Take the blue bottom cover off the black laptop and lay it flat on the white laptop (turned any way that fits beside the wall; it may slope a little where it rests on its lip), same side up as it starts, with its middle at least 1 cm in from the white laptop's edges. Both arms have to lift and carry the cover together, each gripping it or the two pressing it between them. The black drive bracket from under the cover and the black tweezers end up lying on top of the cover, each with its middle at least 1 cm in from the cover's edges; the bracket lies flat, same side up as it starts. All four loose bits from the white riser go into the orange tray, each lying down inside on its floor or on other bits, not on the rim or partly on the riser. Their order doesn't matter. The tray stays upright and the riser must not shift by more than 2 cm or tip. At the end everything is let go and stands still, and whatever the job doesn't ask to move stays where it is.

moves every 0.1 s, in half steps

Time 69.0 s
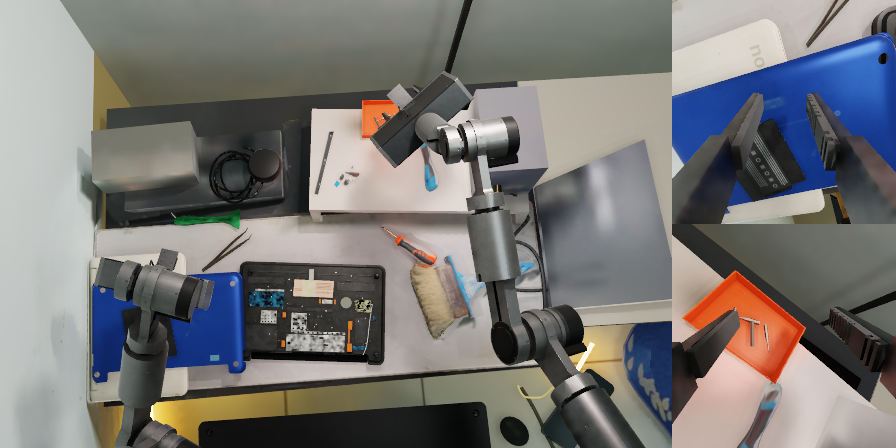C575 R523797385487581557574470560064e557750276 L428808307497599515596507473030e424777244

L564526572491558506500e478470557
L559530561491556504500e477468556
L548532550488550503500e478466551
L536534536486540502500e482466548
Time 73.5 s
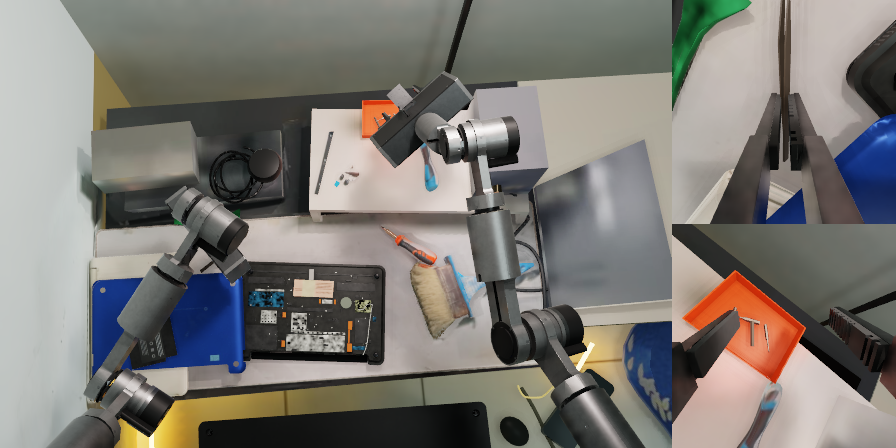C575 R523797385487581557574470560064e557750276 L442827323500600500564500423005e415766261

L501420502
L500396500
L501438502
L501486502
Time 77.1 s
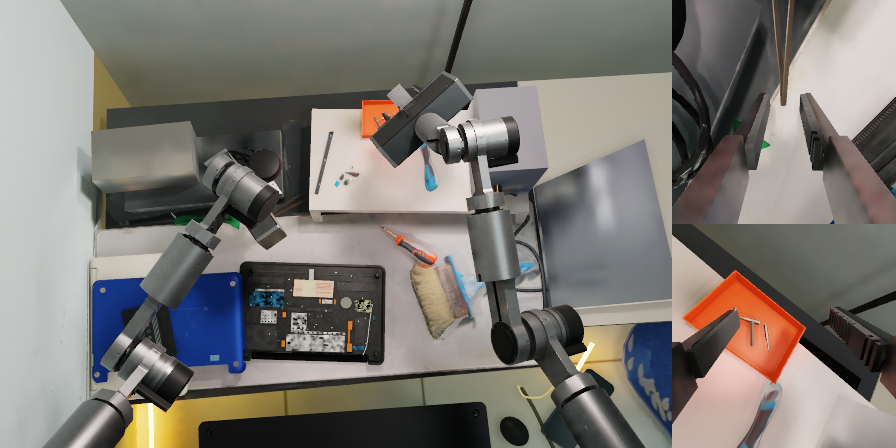C575 R523797385487581557574470560064e557750276 L462822339510599507556500417021e424753271

L503502503502502499500
L503502503
L503502503
L502504501
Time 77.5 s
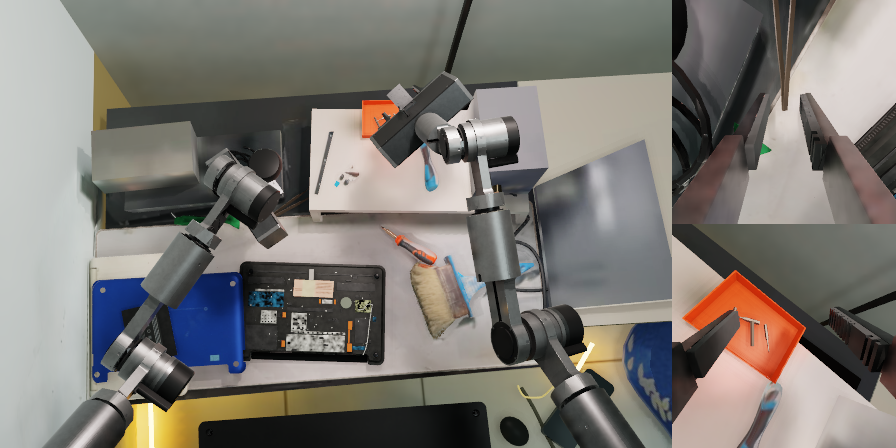C575 R523797385487581557574470560064e557750276 L462823339511599507556500417021e425753271

L502502501
L503502503
L503502503
L503502503499502498500
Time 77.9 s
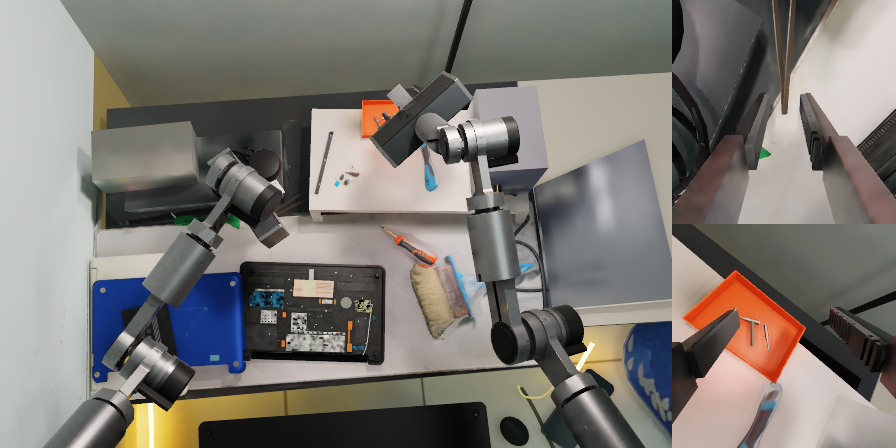C575 R523797385487581557574470560064e557750276 L463824340510599507556500417021e425752271

L503504503
L502502501
L502502501
hold
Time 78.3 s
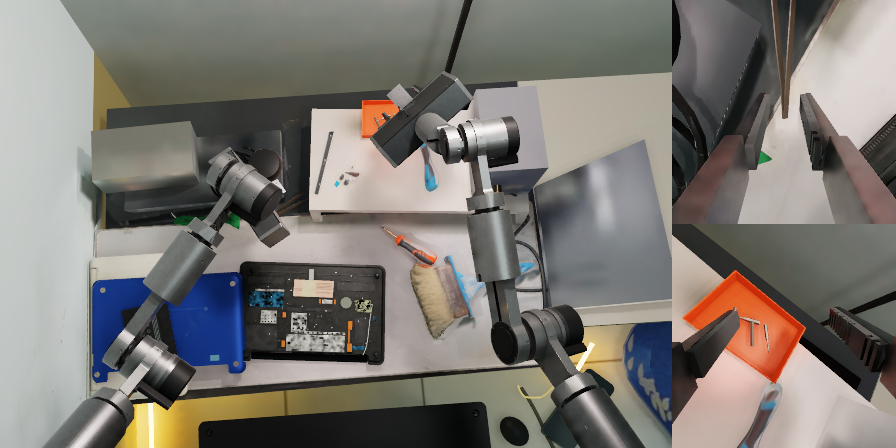C575 R523797385487581557574470560064e557750276 L463824340511599507555500416021e425752271

hold
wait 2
L500500500500500500495
L502502501500500500495
L502504501
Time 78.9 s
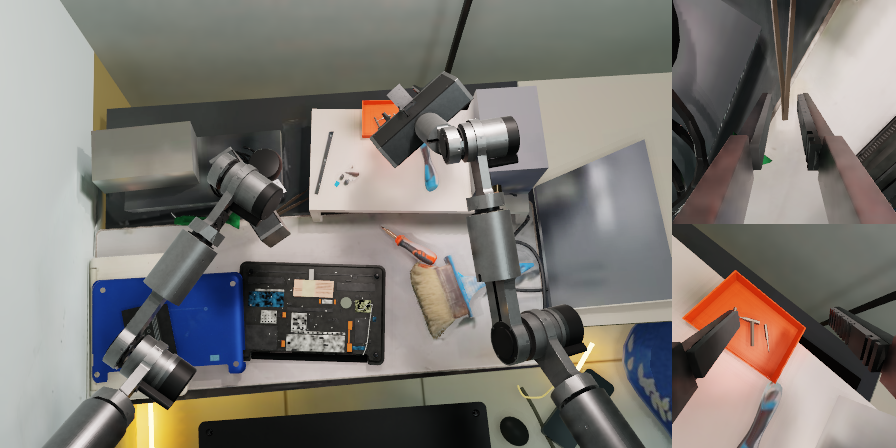C575 R523797385487581557574470560064e557750276 L464825340511599507555500416017e425751271

L502504501502498499500
L501504504
L501504502500498500500
hold
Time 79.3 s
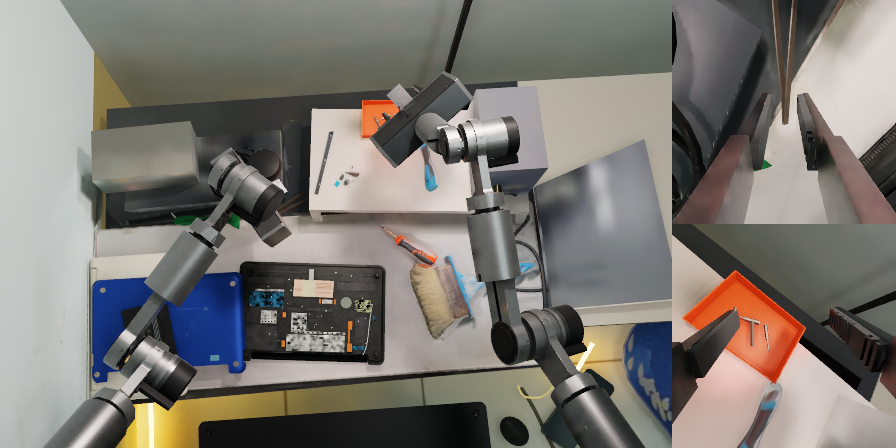C575 R523797385487581557574470560064e557750276 L464825341511599508556500417017e426752271

L501504502
L501506502
hold
L500504500
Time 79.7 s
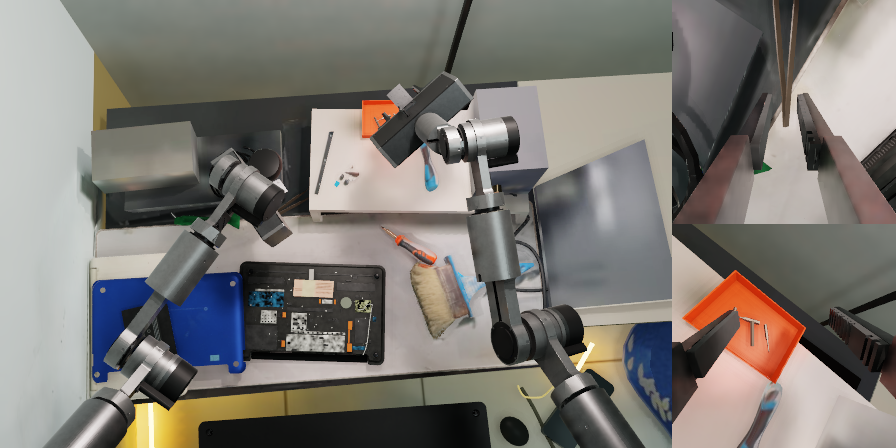C575 R523797385487581557574470560064e557750276 L464826341511599508556500417017e426751271

L500506500
hold
L500502500
L500504500
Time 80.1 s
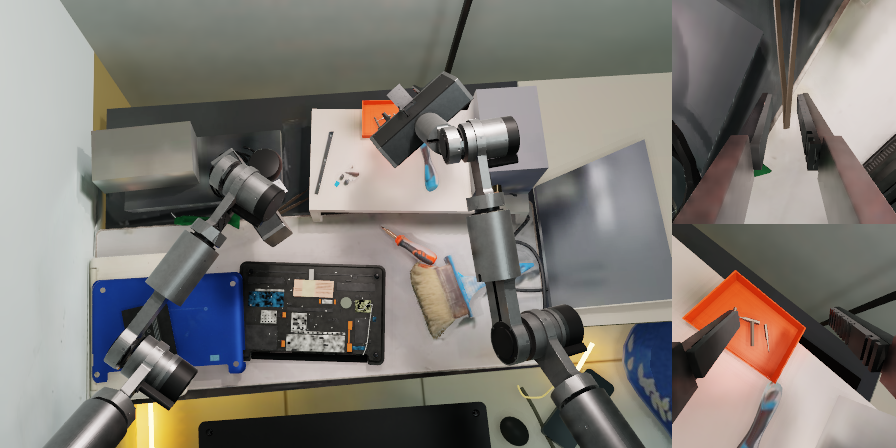C575 R523797385487581557574470560064e557750276 L464827341511599508556500417017e426751271

L501504502
L501506502
L500506500
hold
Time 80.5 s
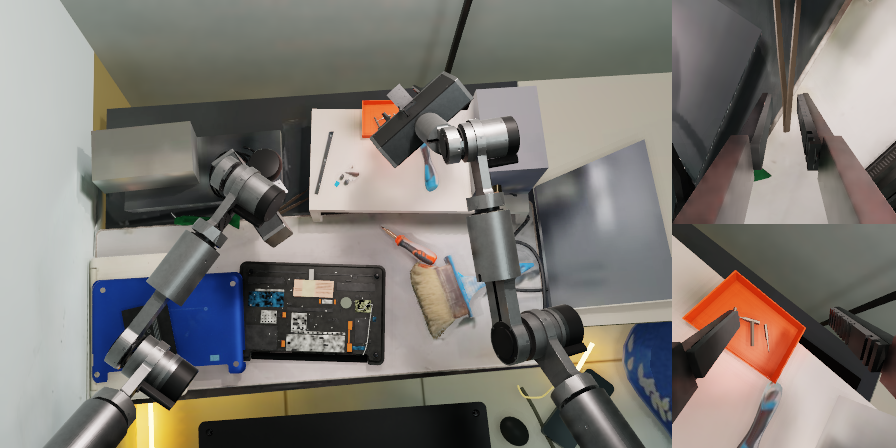C575 R523797385487581557574470560064e557750276 L464828341511599508556500417017e426751271

L500504500
L500504500
L500504500
L502504499
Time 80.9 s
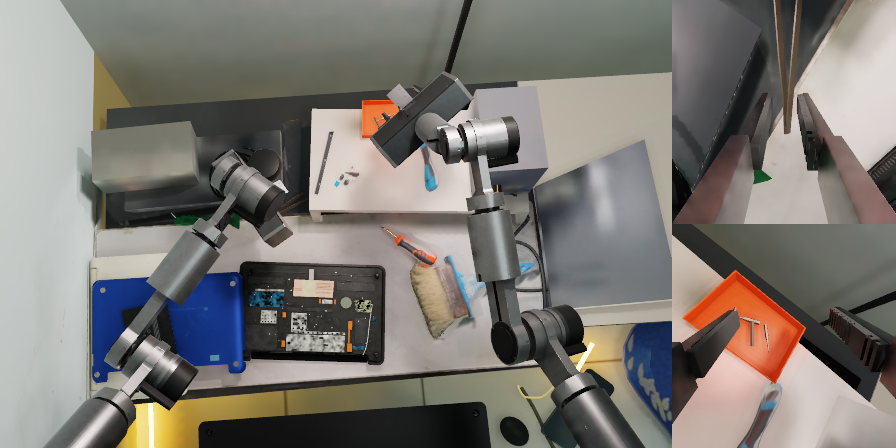C575 R523797385487581557574470560064e557750276 L464829341511599508556500417017e426751271

L501504502
L501504502
L500504500
L500504500
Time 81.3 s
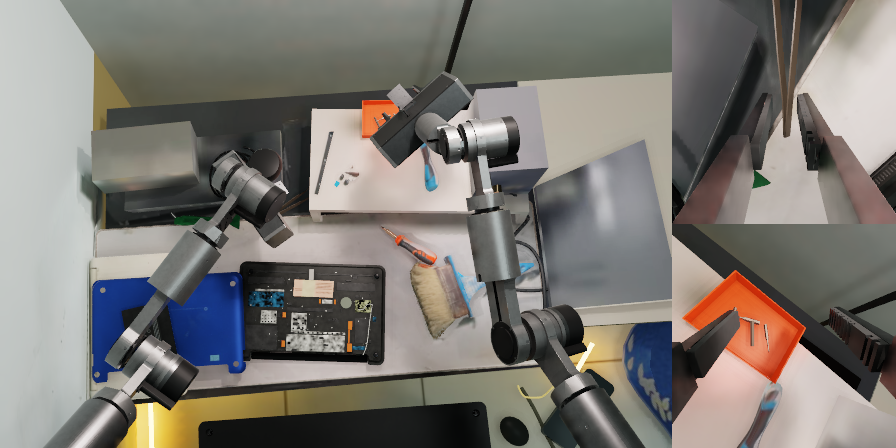C575 R523797385487581557574470560064e557750276 L464830341511599508556500417017e426751271

hold
L500504500
L500504500
L502502499
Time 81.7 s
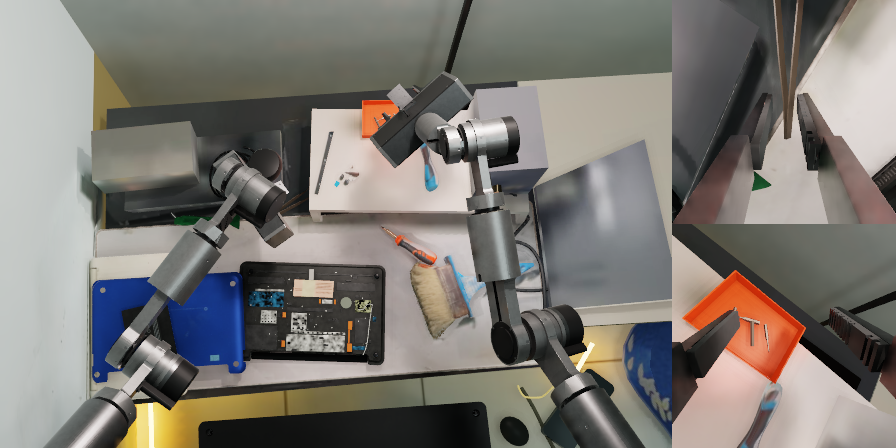C575 R523797385487581557574470560064e557750276 L465830342511599508556500417017e426751271

L500500500
hold
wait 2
L500500500500500500491
L500500500500500500491
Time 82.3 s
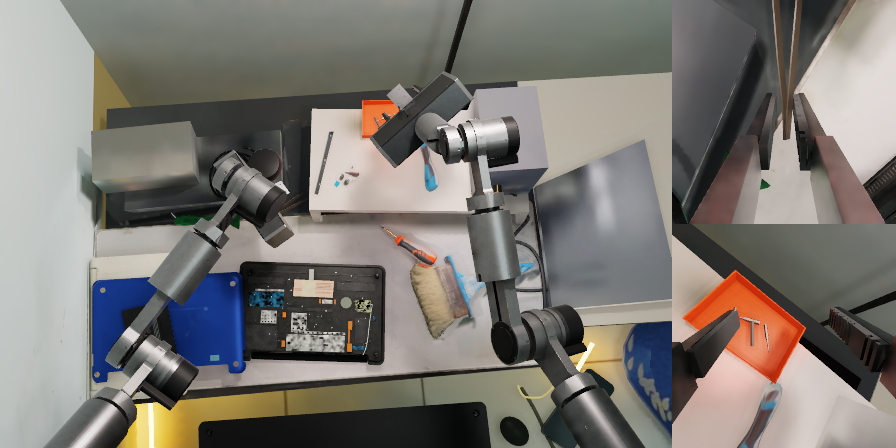C575 R523797385487581557574470560064e557750276 L465830342511599508556500417010e427751271

hold
hold
hold
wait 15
L500500500500500500492
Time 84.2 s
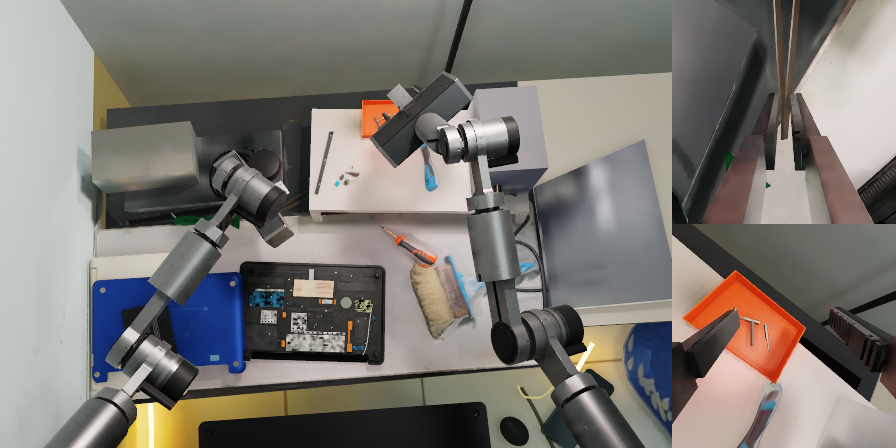C575 R523797385487581557574470560064e557750276 L465830342511599508556500417008e427751271

L500500500500500500492
hold
hold
hold
L492494494
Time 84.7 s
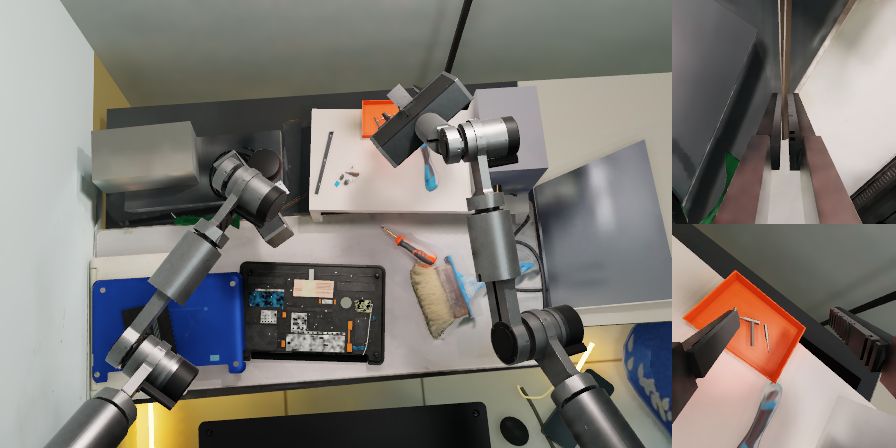C575 R523797385487581557574470560064e557750276 L465829341512599508556500417004e426751271

L484486488
L477472483
L473460482
L470434479
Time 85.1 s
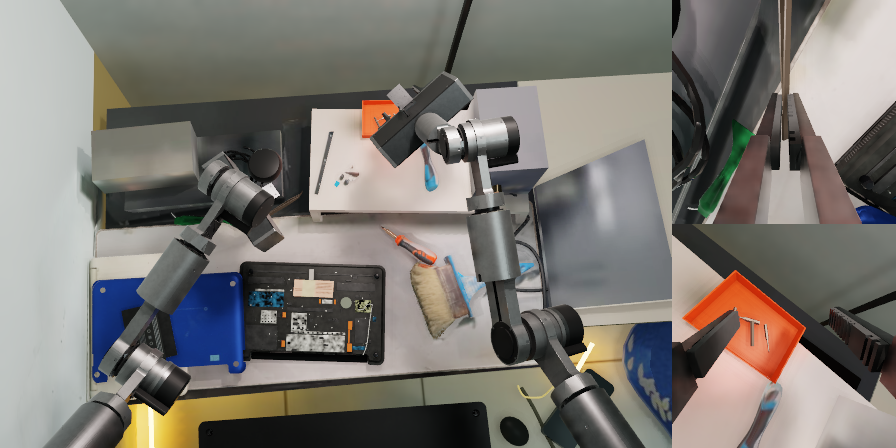C575 R523797385487581557574470560064e557750276 L460821338512599508555500417004e423756269

L467412476
L480448487
L495492497
hold
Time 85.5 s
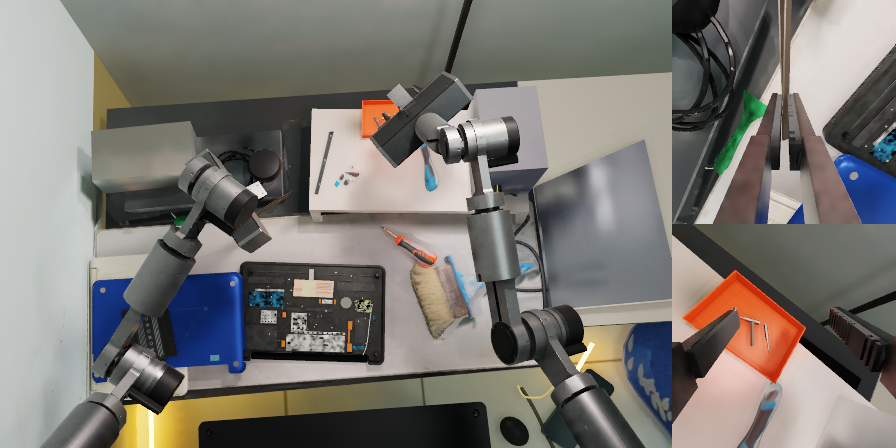C575 R523797385487581557574470560064e557750276 L457812336512599509556501417004e420757269

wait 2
L498500499e499502498
L490500492500508500496e496510493
L477500483502516499496e492520484
L462502475502518499496e488532476
L450506467502520499496e484536469
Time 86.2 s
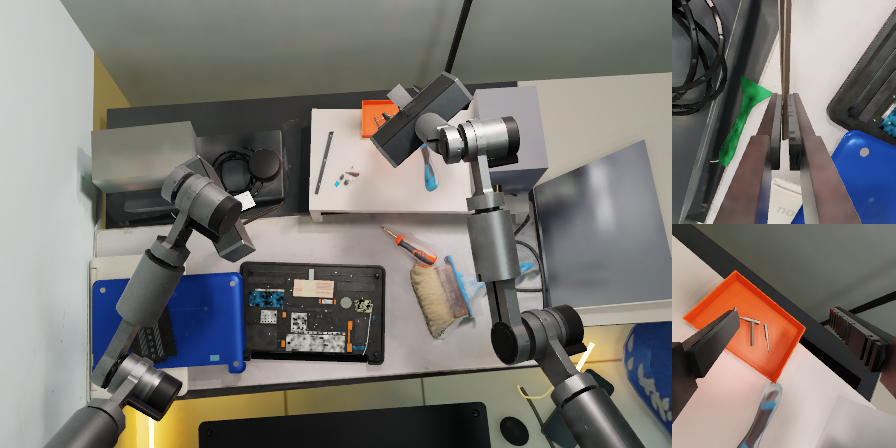C575 R523797385487581557574470560064e557750276 L452812332513599508547501412004e418761266

L438506460502524499496e482540463
L428506453502524501496e483542457
L422506446502524501496e482542453
L416506439503524503496e481542451
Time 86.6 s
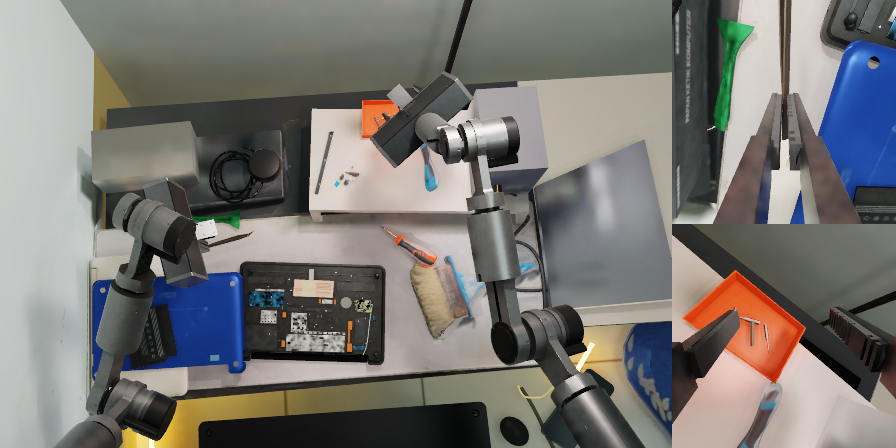C575 R523797385487581557574470560064e557750276 L437813323514599508529504404004e415770257

L415506435503520505496e481538449
L419506434502518506496e482534453
L428506436499516504496e485528458
L440504445499514504496e489522464
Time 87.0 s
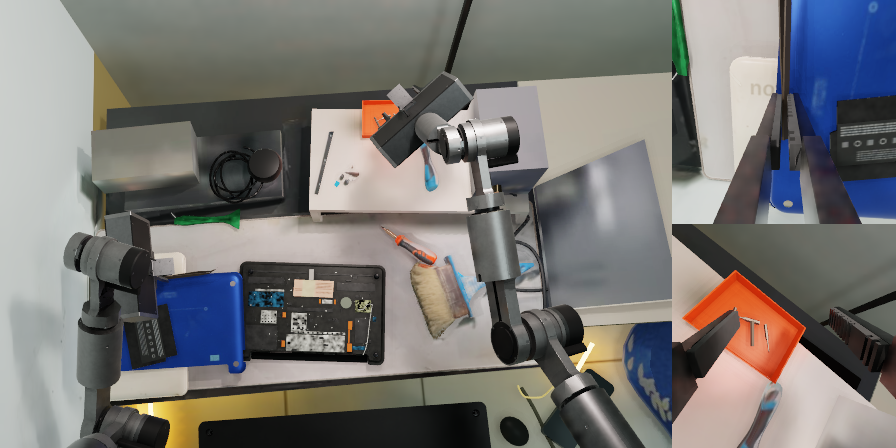C575 R523797385487581557574470560064e557750276 L418814308511599507512506401004e411777246

L456502458501510504496e491516471
L475500474e495510483
L491500490e498504494
hold
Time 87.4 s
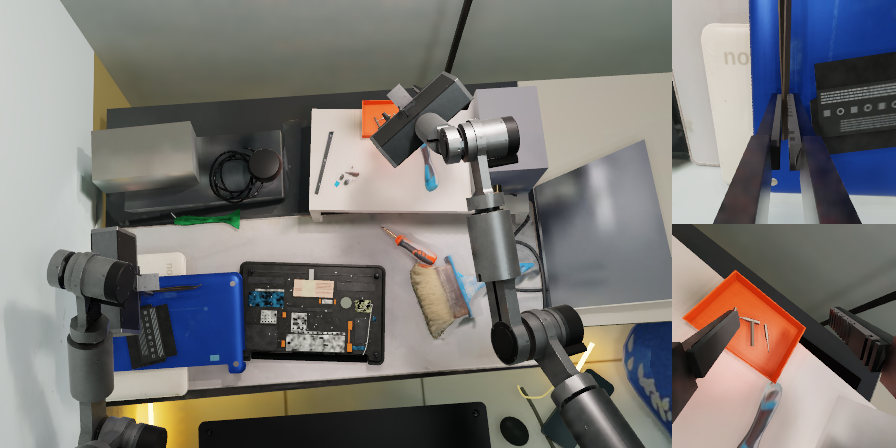C575 R523797385487581557574470560064e557750276 L414814303510599508509507401004e409779243

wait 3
L498508501e499502496
L498522501e497506488
L499526498e496508486
L499514498e498504492
